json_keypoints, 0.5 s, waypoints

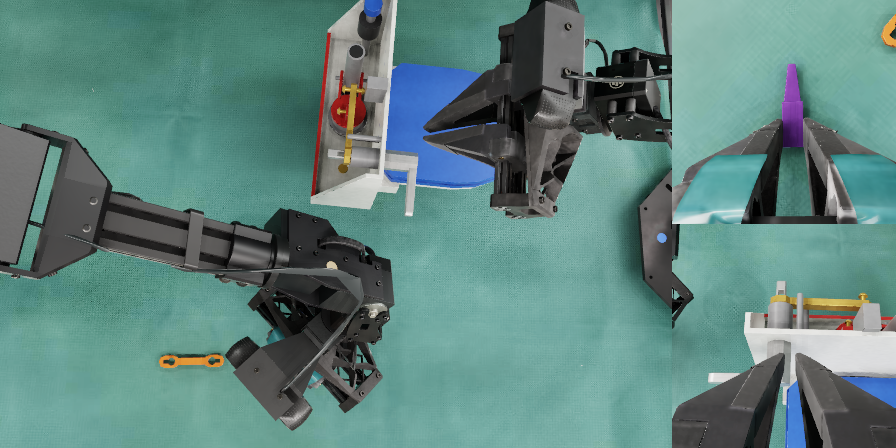R 49 -86 250, 6 78 -62, 100 -8 0, 2. L -151 43 15, -34 37 -86, 72 69 1, 11. Camera -143 22 801, 20 -4 -98, 2 -100 4
{"right": {"points": [41.4, -179.6, 324.8, 37.6, -85.1, 250.1, 59.7, -86.8, 250.1]}, "left": {"points": [-109.8, -1.6, 118.3, -139.5, 53.7, 14.8, -161.8, 32.5, 14.5]}}

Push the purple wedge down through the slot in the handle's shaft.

{"right": {"points": [41.4, -179.7, 324.9, 37.6, -85.2, 250.2, 59.6, -86.9, 250.2]}, "left": {"points": [-104.1, -2.2, 188.4, -127.8, 43.1, 79.4, -141.7, 28.7, 78.3]}}
